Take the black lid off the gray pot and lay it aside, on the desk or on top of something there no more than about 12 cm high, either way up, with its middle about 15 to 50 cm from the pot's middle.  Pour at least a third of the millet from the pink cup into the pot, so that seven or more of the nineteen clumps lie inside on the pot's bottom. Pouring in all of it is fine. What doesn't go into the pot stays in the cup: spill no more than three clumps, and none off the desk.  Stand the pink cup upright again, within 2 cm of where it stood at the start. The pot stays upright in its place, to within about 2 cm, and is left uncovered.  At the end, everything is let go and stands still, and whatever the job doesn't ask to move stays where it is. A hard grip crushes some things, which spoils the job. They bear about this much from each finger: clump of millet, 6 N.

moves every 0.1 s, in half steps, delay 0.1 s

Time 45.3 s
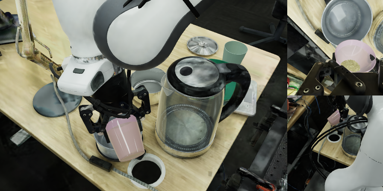C548 R491625329517597484593489534072e586503341

hold
hold
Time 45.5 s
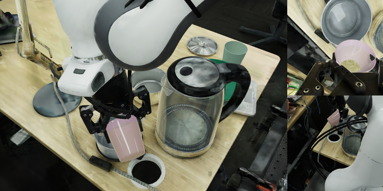C548 R492625329517597484593489534072e586502341

hold
hold
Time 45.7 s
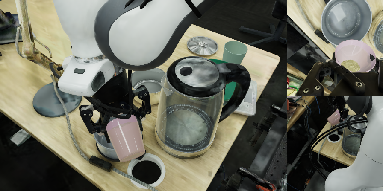C548 R492625329517597484593489534072e586502341

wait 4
R498502500491502496490
R498504502481502492490
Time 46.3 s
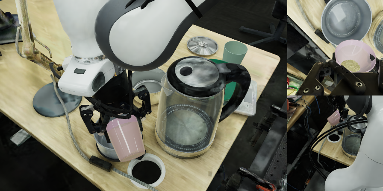C548 R492625329517597483594490534072e586503341

R495506503470502488490
R493506505468502488490
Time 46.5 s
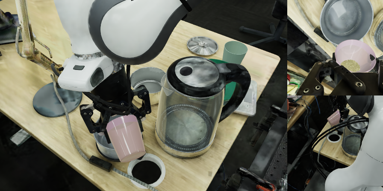C548 R492625329520595476593489534072e584504344

R494502499466502488490
R494498499466504488490
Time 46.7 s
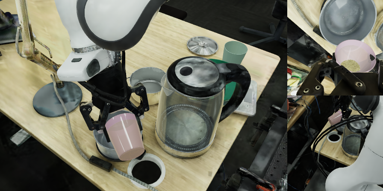C548 R491626330523591465593489534072e581508349

R493498503466504488490
R493498505465502490490
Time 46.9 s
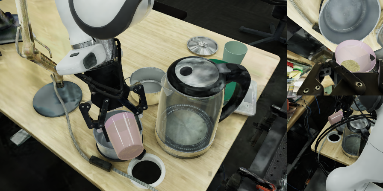C548 R491626330527585454593489534072e579512353

R493496503469502490490
R493494503473502491490
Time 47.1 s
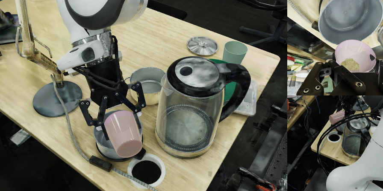C548 R491626331529578444593490535072e577517358

R493492503477502494490
R493494503479502494490
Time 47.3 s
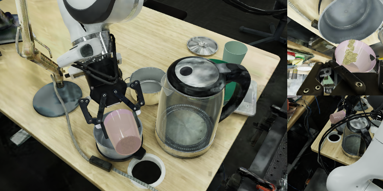C548 R490626331531572438593490535072e575521361

R495494503483502495490
R496494501485500495490
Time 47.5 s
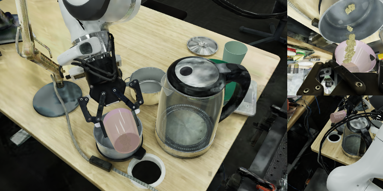C548 R490626332532567433593491535072e574524364

R496492499487500496490
R498494502489500496490
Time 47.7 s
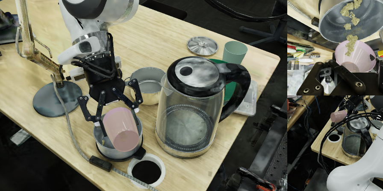C548 R490625332533563430593491535072e573527365

R497496504492502499490
R498496500
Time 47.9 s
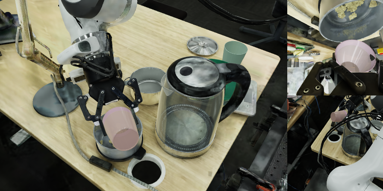C548 R490625332533561428593491535072e572529366

R498496498
R498498498
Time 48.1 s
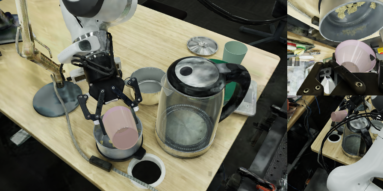C548 R489625332533560427593491535072e572529367

R500498500
hold
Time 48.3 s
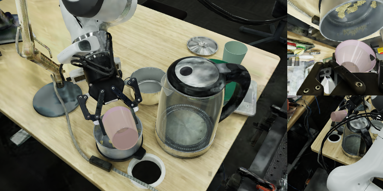C548 R489625332533560427593491535072e572529367

hold
hold
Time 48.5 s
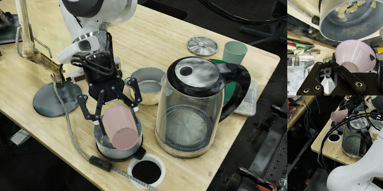C548 R489625332533560427593491535072e572529367

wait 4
R501502496513498504490
R503506492527498507490
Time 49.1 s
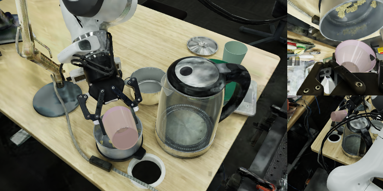C548 R489625332533561427593491535072e572528366

R506504487539496511490
R507504485538496513490
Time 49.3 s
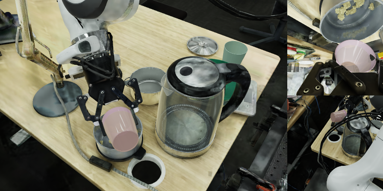C548 R490625331531569435593490535072e574523363

R507506493538496513490
R507506495538498513490
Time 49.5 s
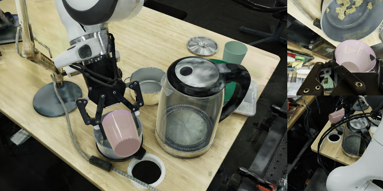C548 R490625330529579446593490535072e577516357

R505500495538498513490
R505498495538496513490
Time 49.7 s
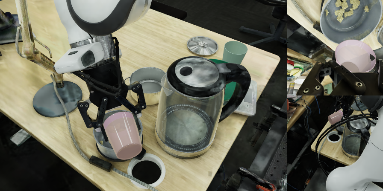C548 R491625329525587457593490534072e580511352

R506496499538496513490
R502496498538498515490
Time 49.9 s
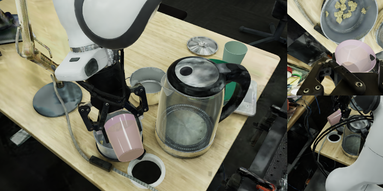C548 R491625329522593470593489534072e583506346

R509498494538498515490
R516500489540496515490
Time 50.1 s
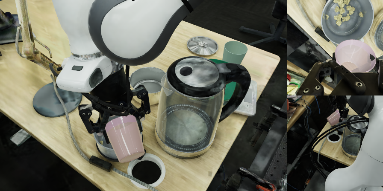C548 R492624328517597483594489534072e586502341

R526502480540496515490
R533500475538498517490
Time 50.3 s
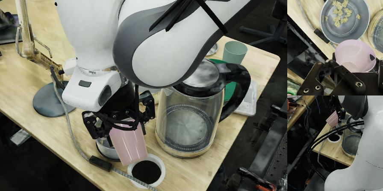C548 R494624326512599497594489534072e590499335

R541504475538498517490
R545506476538496517490
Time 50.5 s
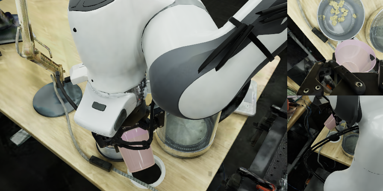C548 R498624323507599510594490533072e594496330

R551510479537496519490
R552510481535496521490
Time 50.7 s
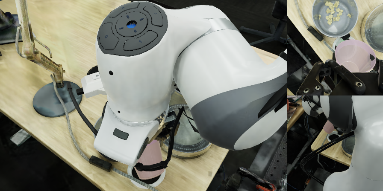C548 R503625321501597524594491533072e599494325

R555510486535496521490
R553510485537496519490
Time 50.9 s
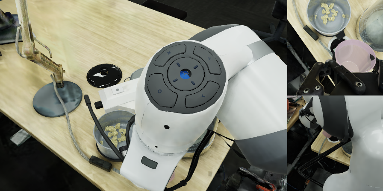C548 R509626319494593536594493533072e604493321

R553512487537498519490
R555514490537498521490
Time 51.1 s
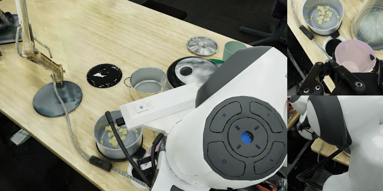C548 R515628318488587548594495534072e606492318

R552514493535496521490
R552514495535494519490
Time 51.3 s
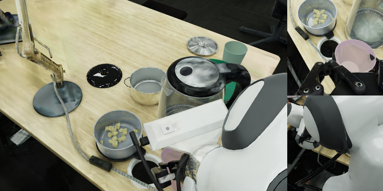C548 R521629317482579558594497534072e607492316

R527508497521496510490
R521512496519498509490
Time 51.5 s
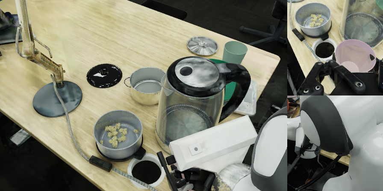C548 R527631316476571567593498535072e607492314

R518510503520498512490
R532518494524496513490
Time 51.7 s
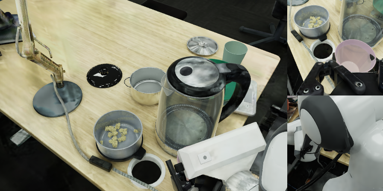C548 R528631317474566571593498536072e604493314

R523516494519498509490
R508510501515500507490
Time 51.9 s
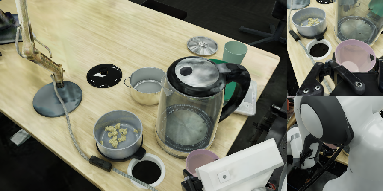C548 R532633316471559576593499537072e599495314

R504512499511498506490
R505510497511498506490
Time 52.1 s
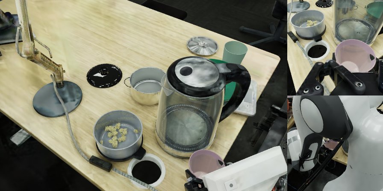C548 R533635317470554578593499536072e595496313

R502506498508498503490
R498510498
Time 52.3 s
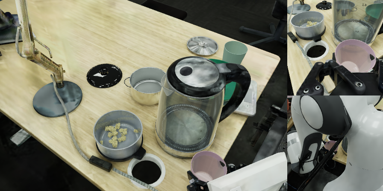C548 R535635317468551580593499537072e592498313

R494512501
R496514499
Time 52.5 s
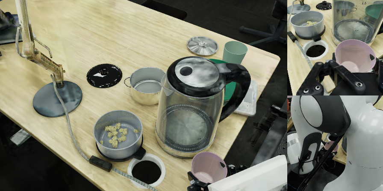C548 R535636317469550580593499537072e590499313

R496512497
R494504497
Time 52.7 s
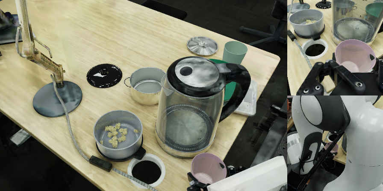C548 R535638317469551580593499537072e589499313

R494500497
R496500499
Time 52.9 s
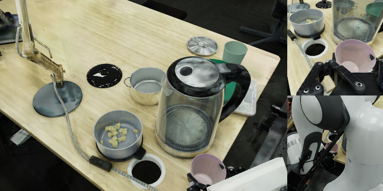C548 R535638317469550580593499537072e588500313

hold
hold
R496500497
R496500497
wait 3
R498500498502500502517
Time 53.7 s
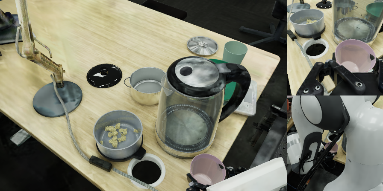C548 R534638317468550580593499537072e588500313

R500502498502500502517
R500500498500500500517
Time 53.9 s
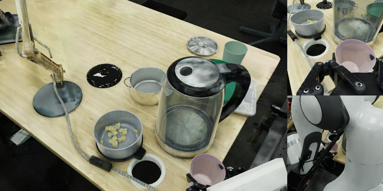C548 R534638316468550581593500537075e588500313

R500498498500500500510
R504488487
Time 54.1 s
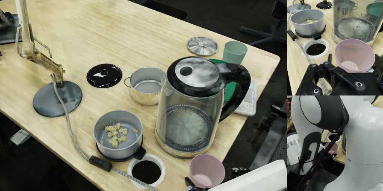C548 R534638316468550581593500537089e587500313

R511480475
R515464464
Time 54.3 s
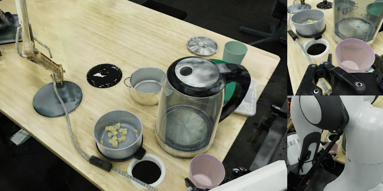C548 R535637315468550580593500537089e588500312

R517456464
R516452468
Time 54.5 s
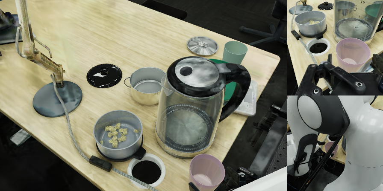C548 R536634311467550580593500538089e592498311

R515450472
R512446480
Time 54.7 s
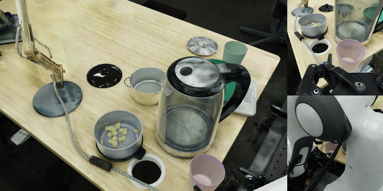C548 R537629308467549581593500538089e597496310

R511442484
R510446490
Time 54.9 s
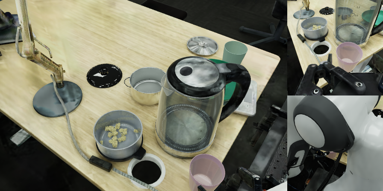C548 R538623305467549581593500537089e604494309

R510450492
R507474497
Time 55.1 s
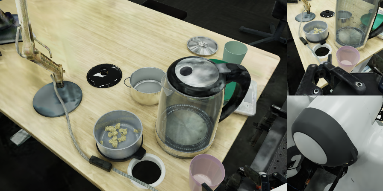C548 R538617304467549581593500537089e612492308

R504492501
R502506502
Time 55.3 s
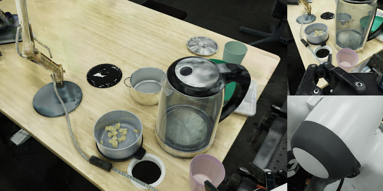C548 R539615304467549581593500538089e616491307

hold
hold
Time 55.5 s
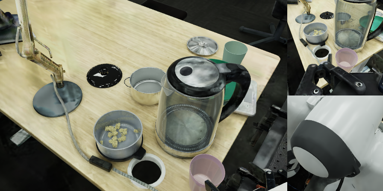C548 R539615304468549581593500537089e616491307

hold
hold
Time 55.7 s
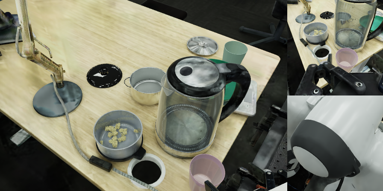C548 R539615304468549581593500537089e616491307

hold
hold
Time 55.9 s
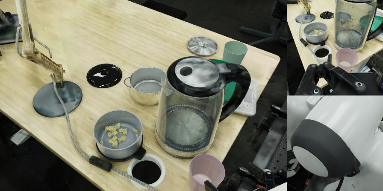C548 R539615304468549581593500537089e616491307

hold
hold
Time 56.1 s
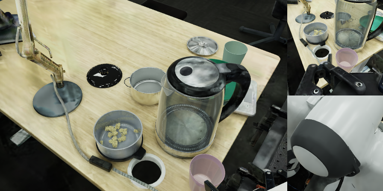C548 R539615304468549581593500537089e615491307

hold
hold
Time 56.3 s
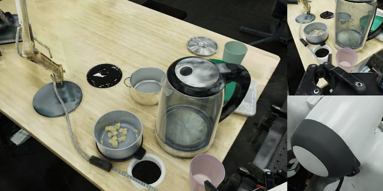C548 R539615304468549581593500537089e615491307

hold
hold
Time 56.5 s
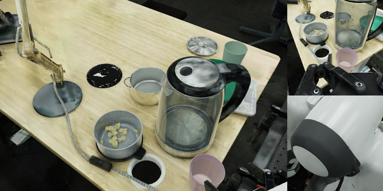C548 R539615304468549581593500537089e615491307

hold
hold
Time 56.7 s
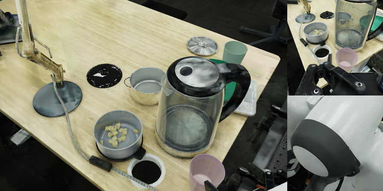C548 R539615304468549581593500537089e615491307

done
